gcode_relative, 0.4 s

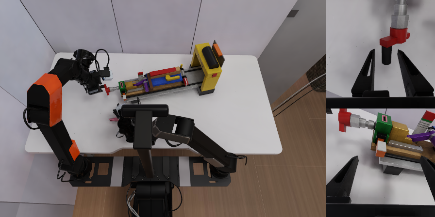R 278 109 75, 97 19 -14, 22 -94 26, 96. L 347 243 99, 28 -19 -94, -94 -25 -23, 35. Camera -178 -37 896, 46 -2 -89, -1 -100 2

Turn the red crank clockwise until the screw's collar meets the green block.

T1 G91 G1 X0.0 Y0.0 Z0.0 A0.0 B0.0 C0.0 S96.8
T2 G91 G1 X0.2 Y-0.9 Z-1.6 A-0.3 B0.1 C-0.3 S23.8
